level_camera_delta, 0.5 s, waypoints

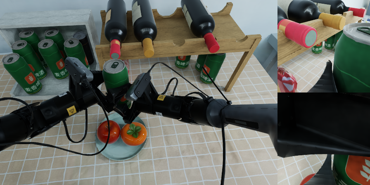R -75 428 317, -87 28 41, 43 2 90, 65. L -67 356 322, 76 15 63, 64 -4 -77, 65. Camera 595, -3 79 62, 100 3 0

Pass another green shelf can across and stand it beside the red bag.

R515476501504503506485 L496501484504505499534
